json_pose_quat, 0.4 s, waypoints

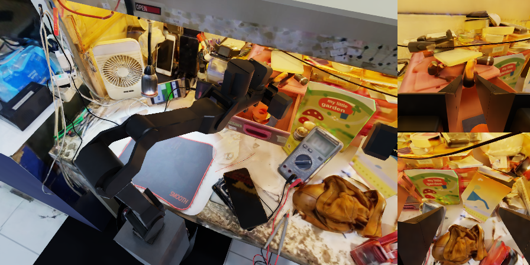R 348 -225 280, 77 1 -63, 2 -100 1, 86. L 443 89 238, 92 -32 -22, -33 -95 0, 18. Camera -95 4 720, 50 30 -81, 49 -87 -2
{"right": {"position": [0.348, -0.225, 0.280], "rotation": [0.000, -0.904, -0.012, -0.428], "gripper": 0.086}, "left": {"position": [0.443, 0.089, 0.238], "rotation": [0.104, 0.770, -0.129, 0.616], "gripper": 0.018}}

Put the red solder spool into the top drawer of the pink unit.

{"right": {"position": [0.348, -0.225, 0.281]}, "left": {"position": [0.442, 0.089, 0.237], "gripper": 0.032}}
